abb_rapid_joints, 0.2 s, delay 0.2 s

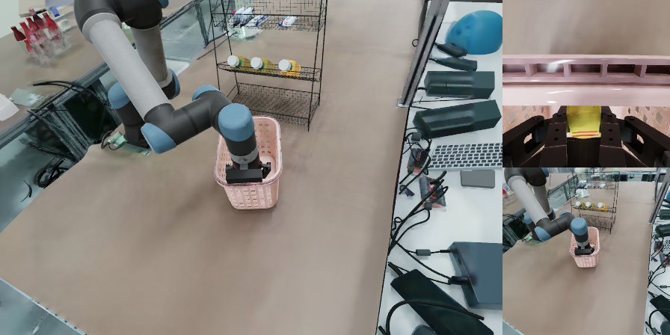R joints -209 -64 95 -113 -83 38, 591 -139 97, -7 17 -98, -92 -39 -1, 28. Camera 883 -595 763, -35 56 -75, 90 42 -11
MoveAbsJ [-208.8,-64.2,95.4,-113.2,-83.3,37.5], vmax, fine, tool0;
g_MoveTo 27.5;

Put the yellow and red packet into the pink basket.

MoveAbsJ [-208.5,-64.2,96.4,-115.0,-84.4,38.2], vmax, fine, tool0;
g_MoveTo 46.3;
